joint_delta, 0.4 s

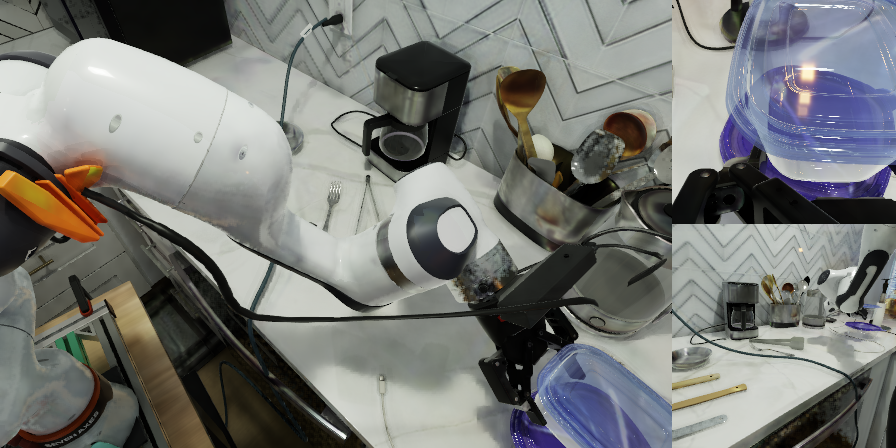R joints -14 20 -18 -107 -72 136 -70, 560 -474 117, 3 -85 -52, -100 -4 1, 85. Camera 237 -420 654, 38 51 -77, 80 -60 0

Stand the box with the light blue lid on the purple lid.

R477543485520462561521460
